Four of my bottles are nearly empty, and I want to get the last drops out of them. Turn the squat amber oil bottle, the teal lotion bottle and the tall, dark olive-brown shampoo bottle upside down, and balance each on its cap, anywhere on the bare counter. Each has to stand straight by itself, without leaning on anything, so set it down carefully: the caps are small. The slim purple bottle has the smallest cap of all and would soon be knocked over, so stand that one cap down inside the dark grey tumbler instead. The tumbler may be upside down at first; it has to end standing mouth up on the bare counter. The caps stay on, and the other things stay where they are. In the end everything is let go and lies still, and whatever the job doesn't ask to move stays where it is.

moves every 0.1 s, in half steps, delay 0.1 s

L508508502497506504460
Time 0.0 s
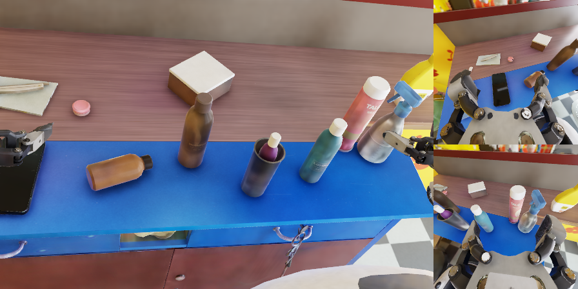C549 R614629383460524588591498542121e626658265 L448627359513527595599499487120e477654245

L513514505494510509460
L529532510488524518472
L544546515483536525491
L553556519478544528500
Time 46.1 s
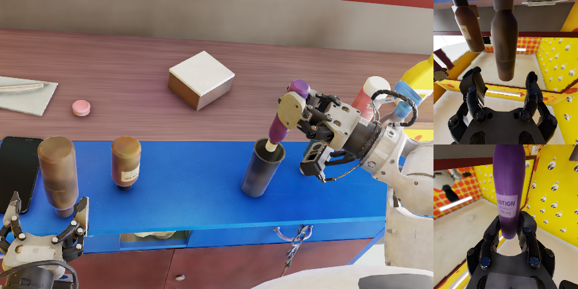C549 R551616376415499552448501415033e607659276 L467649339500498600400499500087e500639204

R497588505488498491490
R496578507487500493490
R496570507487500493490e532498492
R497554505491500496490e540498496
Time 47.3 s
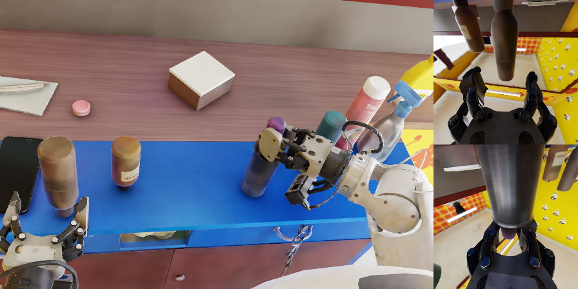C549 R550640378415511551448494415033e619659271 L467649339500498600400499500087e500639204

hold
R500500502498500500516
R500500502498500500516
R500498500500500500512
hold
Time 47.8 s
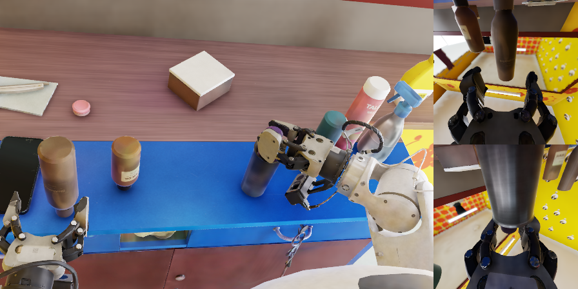C549 R550640378415511551448493415046e619659272 L467649339500498600400499500087e500639204

hold
hold
hold
R509498496500500498521
R517496489500500498521
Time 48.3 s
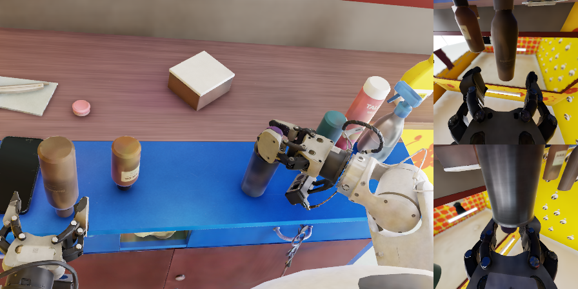C549 R550640378415511551448494415051e620659271 L467649339500498600400499500087e500639204

R539488480500500500513
R555486471e555490471
R550488476e557488473
R537494479
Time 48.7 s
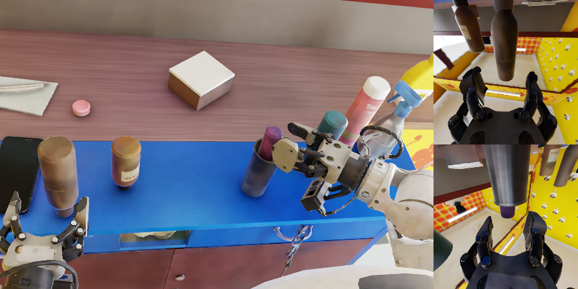C549 R558638373414511551449493414068e626658268 L467649339500498600400499500087e500639204

R520494490
R509498498
hold
hold
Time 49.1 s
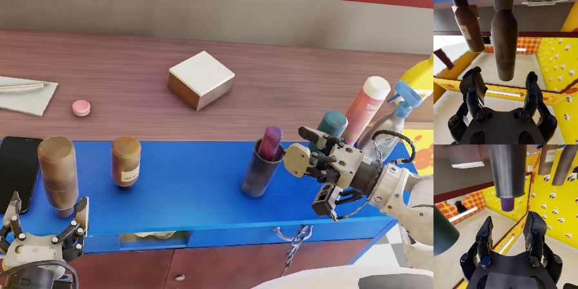C549 R561637371415511551448494415068e630657265 L467649339500498600400499500087e500639204

hold
hold
hold
hold
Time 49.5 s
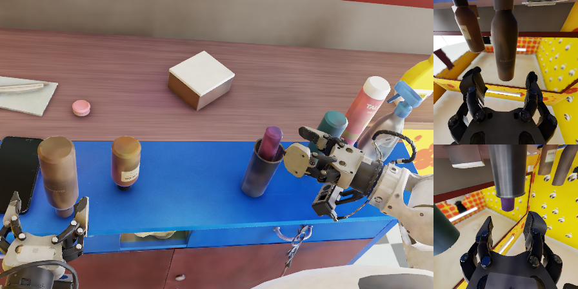C549 R561637371415511551448494415068e630657265 L467649339500498600400499500087e500639204

hold
hold
hold
hold
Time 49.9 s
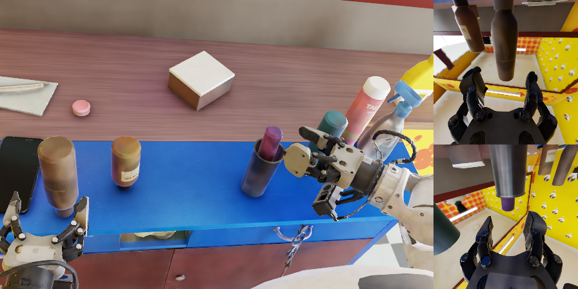C549 R561637371415511551448494415068e630657265 L467649339500498600400499500087e500639204

hold
hold
hold
hold
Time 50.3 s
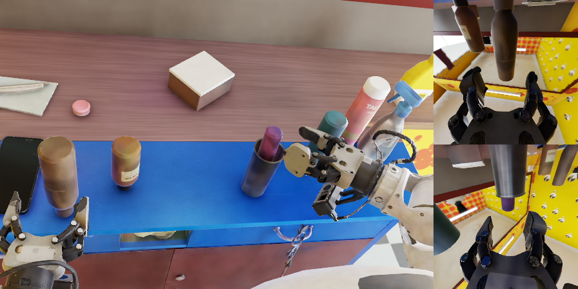C549 R561637371415511551448494415068e630657265 L467649339500498600400499500087e500639204

done
